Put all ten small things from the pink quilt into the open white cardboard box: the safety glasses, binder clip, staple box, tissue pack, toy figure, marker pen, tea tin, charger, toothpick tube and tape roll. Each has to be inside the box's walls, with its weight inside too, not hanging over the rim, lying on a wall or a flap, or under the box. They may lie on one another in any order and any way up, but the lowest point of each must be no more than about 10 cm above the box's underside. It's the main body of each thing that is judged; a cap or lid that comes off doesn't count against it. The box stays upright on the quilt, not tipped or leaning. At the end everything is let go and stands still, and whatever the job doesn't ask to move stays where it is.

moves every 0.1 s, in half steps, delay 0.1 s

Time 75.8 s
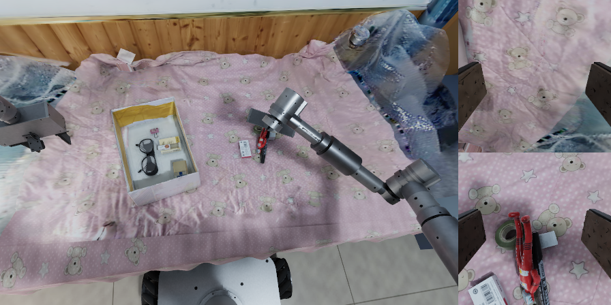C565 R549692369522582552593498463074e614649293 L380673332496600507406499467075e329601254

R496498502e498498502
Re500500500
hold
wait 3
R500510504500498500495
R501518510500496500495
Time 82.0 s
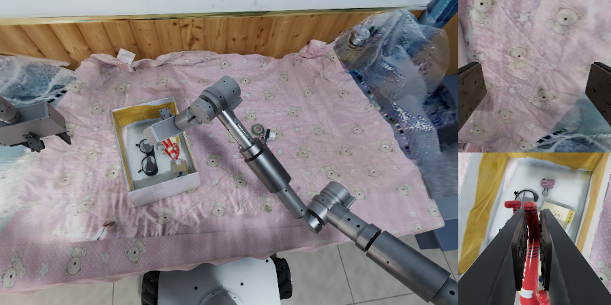C565 R457672342458585531580519557008e557647275 L380672332496600507406499467075e329601254

R444574466e474504466
R477530484e489500485
R494506496
hold
hold
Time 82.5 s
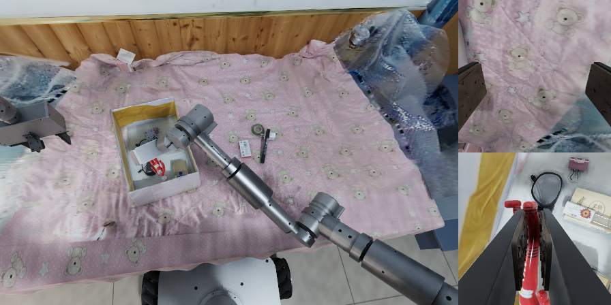C565 R446685335458586530579519558008e552649268 L380672332496600507406499467075e329601254

hold
R500510500
R500522500
R500528500
R500528500
R500526500
R500526500
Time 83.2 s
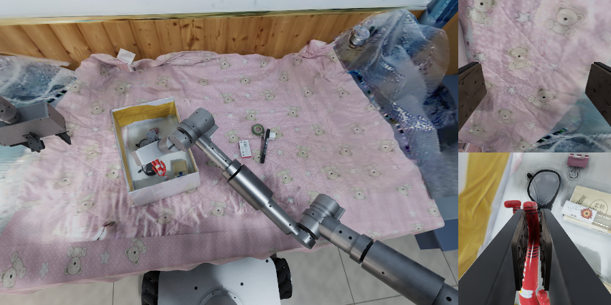C565 R446690336457585530580520557008e553650267 L380672332496600507406499467075e329601254

R500528498
R500528498
R500520500e510502507
R500512500e507500511
R502510500
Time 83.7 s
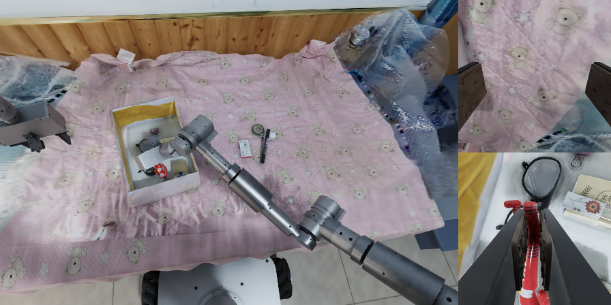C565 R446696335458586530579519558008e554652266 L380672332496600507406499467075e329601254

R502510502
R500506500500500500516
R500500500500500500515
R500500500500500500505
hold
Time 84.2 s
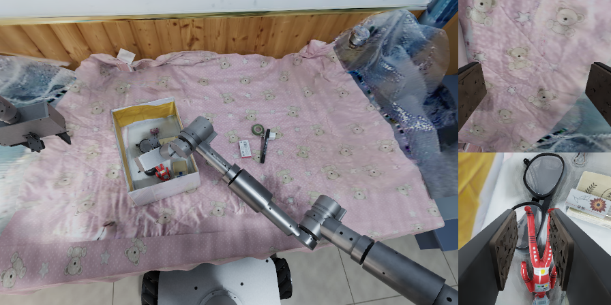C565 R446698335457585530579519558023e555652267 L380672332496600507406499467075e329601254

hold
hold
R500454500
R500408500
R518390505502500500517
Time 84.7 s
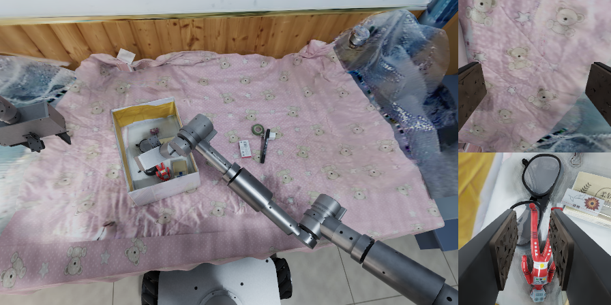C565 R447693335459586530580518558023e555651268 L380672332496600507406499467075e329601254

R540394507502500500517
R561406510500500500505
R573414511
R546454509
R512488503
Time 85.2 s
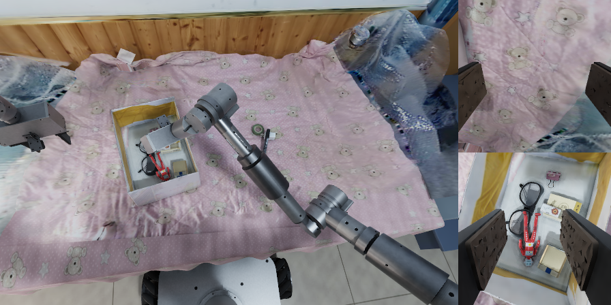C565 R459667337458586531580518557040e557649273 L380672332496600507406499467075e329601254

hold
hold
hold
R506502506500502500500e504502502
R523502520502510500500e519504513
R548504535504520498500e538508525
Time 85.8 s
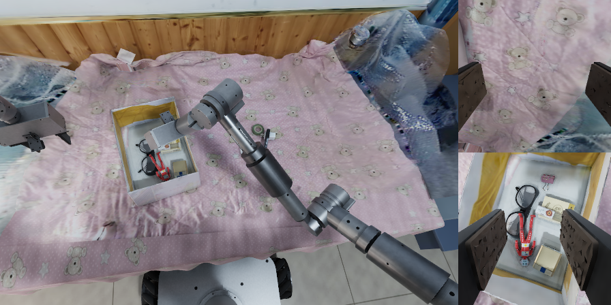C565 R461667338459585531581519556040e560649275 L380672332496600507406499467075e329601254

R575510549504528498500e558510536
R595518554504532498500e575514541
R613530551504536494500e591514544
R627544546506540494500e605512543
R638556537507540492500e618510538
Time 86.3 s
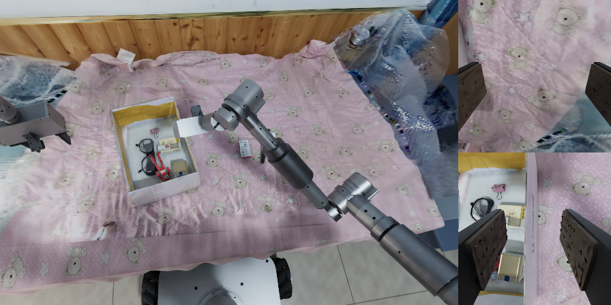C565 R483672350471585545594516530040e577652284 L380672332496600507406499467075e329601254

R649570526503538490500e622504532
R654578512503538490500e625500524
R656582500503536488500e621496514
R651582490501532486500e614492507
R639576483499528488500e600488503
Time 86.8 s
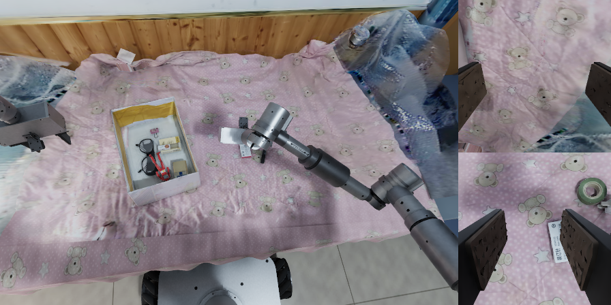C565 R522691353496585553600507496040e607653290 L380672332496600507406499467075e329601254

R622564480499524490500e584488498
R594548480499518492500e562490496
R555528488498510494500e538494496
R522510497e514496499
R504502500
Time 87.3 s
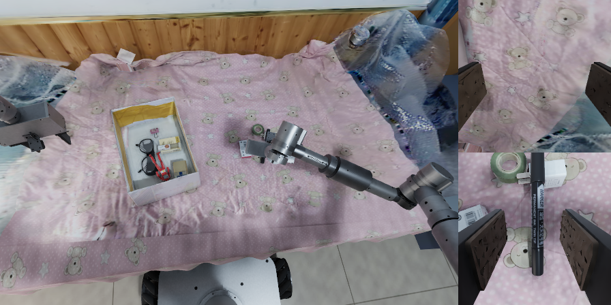C565 R545703349511585551598500479040e624650290 L380672332496600507406499467075e329601254

hold
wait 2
R502508502
R504518506
R504522506
R504522504e503518482
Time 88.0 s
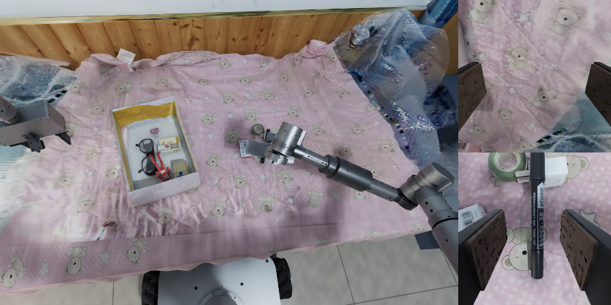C565 R545706350511585551598500480040e625651290 L380672332496600507406499467075e329601254

R502522500e501520480
R500524498
R500524500
R500524500
R500518500
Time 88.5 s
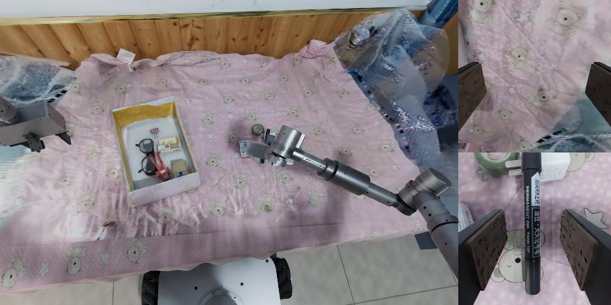C565 R547711351511585552598500479040e625654287 L380672332496600507406499467075e329601254

R500512500
R500508500500498500495e501512488
R500510498500498500495e501512486
R500512498500500502492
R500510500500500500492
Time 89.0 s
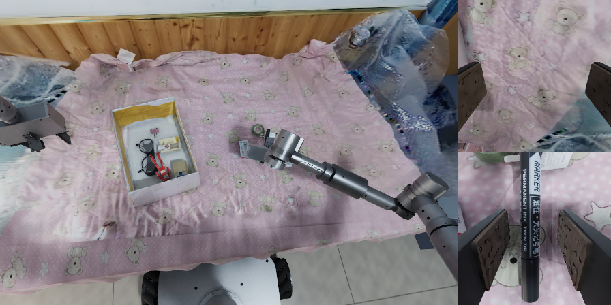C565 R547715350511585552598500480033e625656285 L380672332496600507406499467075e329601254

R500506500500500500492
R500500500500500500492
R500498502500500500492
R500500500500500500492
R500500500500500500492
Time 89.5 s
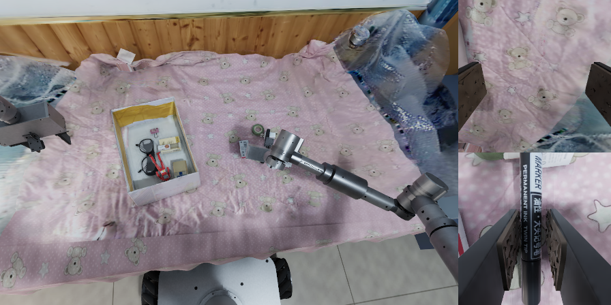C565 R547716350510585552598500480016e625656285 L380672332496600507406499467075e329601254

R500500500500500500494
R500500500500500500494
R500500500500500500495
R500500500500500500495
R500452500500500500506
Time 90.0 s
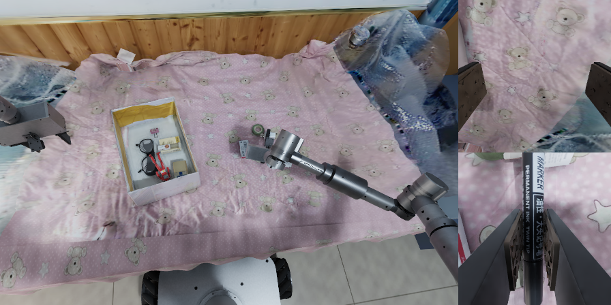C565 R547716350510585552598500480013e625656285 L380672332496600507406499467075e329601254

R500404500
R472388496497488510500
R456394491493476520500
R441402486490472523500
R431410483491472521500e485492509
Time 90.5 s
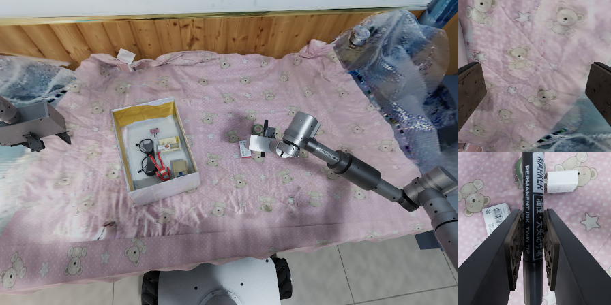C565 R540693348497588548599508491013e626651289 L380672332496600507406499467075e329601254

R423414479491472521500e471498508
R421416477488472523500
R455452487493484514500
R488486499
hold
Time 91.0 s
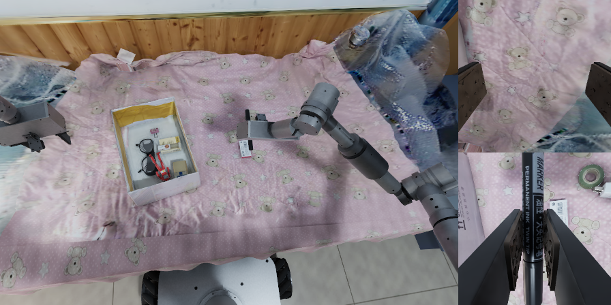C565 R525674345474588539596524511013e622648292 L380672332496600507406499467075e329601254

hold
hold
R472496500498496502500e478502503
R396488497495486512500e424508505
R307480481491474521500e360512503
R253480450486466523500e320506490
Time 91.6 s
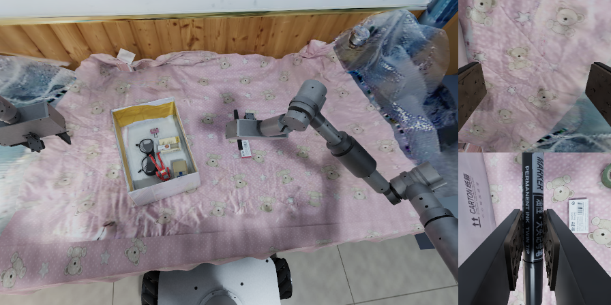C565 R510674344467588534594529516013e611649292 L380672332496600507406499467075e329601254

R247486417487462519500e313496474
R286494402489466513500e344492464
R363500421491478507500e402492470
R444500464496490504500e461496485
R488500493
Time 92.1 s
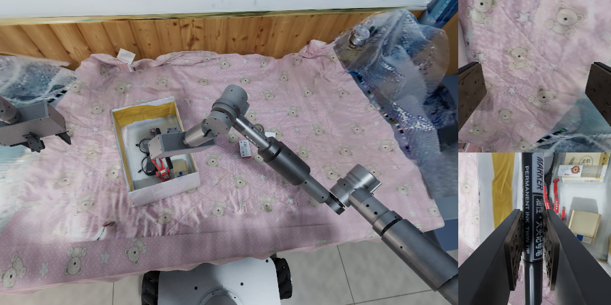C565 R460672325449585514582543537013e575649287 L380672332496600507406499467075e329601254

hold
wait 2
R484516499e490502493
R446556494e469504480
R413602484498502502500e448508463
R402630468e439510452
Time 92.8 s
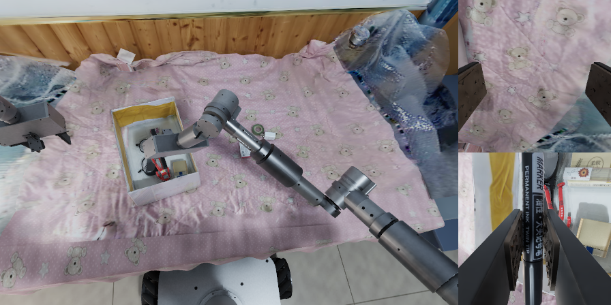C565 R453680327448584515582544535013e571649284 L380672332496600507406499467075e329601254

R418628465502498498500e445508452
R450586471e462502467
R479534485e483500487
R494506496
hold
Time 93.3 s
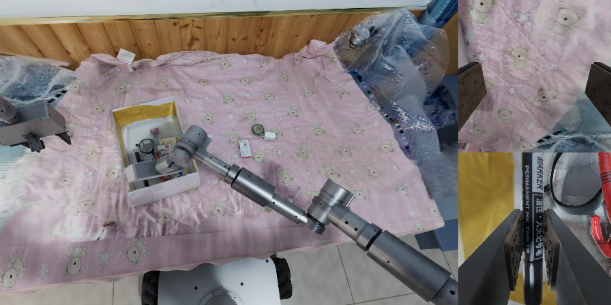C565 R438702319449585514582544537013e561651275 L380672332496600507406499467075e329601254

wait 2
R500510500
R500522502
R500526502
R500526500e491512479
R500518498e491510477
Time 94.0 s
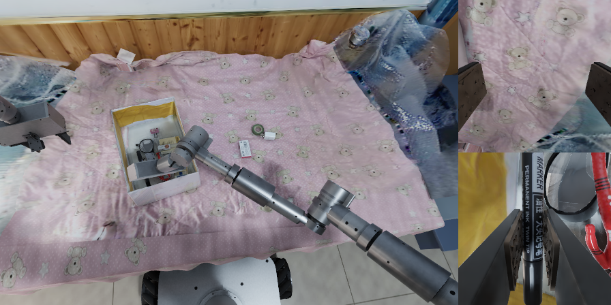C565 R439705321449585515582544536013e561651275 L380672332496600507406499467075e329601254

R498512496
R500506498500500500515
R500502500500500500515
R500500500500500500506
hold
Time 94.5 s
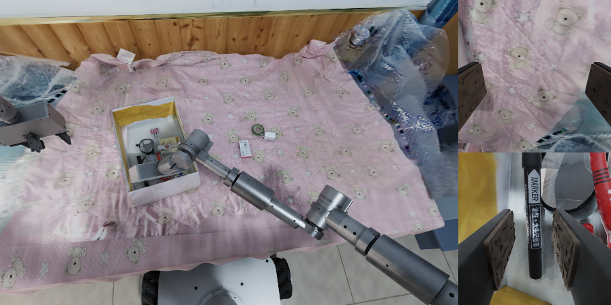C565 R439708321449585515582543536027e560653272 L380672332496600507406499467075e329601254

hold
hold
R500452500
R500402500
R496382502
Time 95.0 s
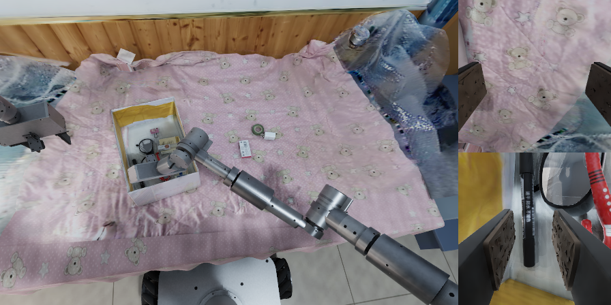C565 R439702319449585514583543537027e559652273 L380672332496600507406499467075e329601254

R500386502e463482482
R520390507500500500536
R537398510498500500536
R557408520500500500518
R567414524
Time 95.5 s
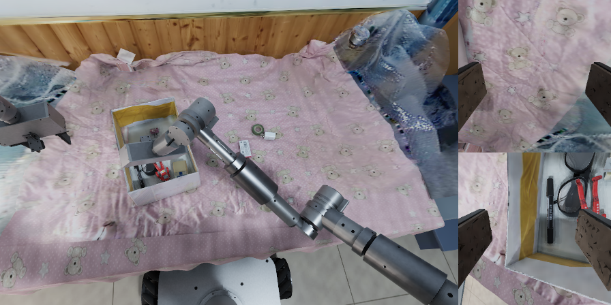C565 R444673321449585514582543537064e555648272 L380672332496600507406499467075e329601254

R543454519
R512488507
hold
hold
hold
